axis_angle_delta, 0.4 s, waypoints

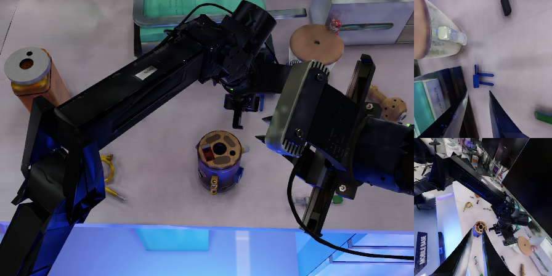R 212 -61 315, 48 74 -48, 88 -37 31, 17. L 452 -75 54, 35 -32 -88, -90 14 -41, 32. Camera 6 3 682, 48 1 -88, 0 -100 -1

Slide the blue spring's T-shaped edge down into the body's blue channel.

right position: 0.0 0.0 0.0; gripper: 1.6
left position: 0.4 0.0 0.6; rotation: -0.39 -0.85 0.36 1.5; gripper: 3.1
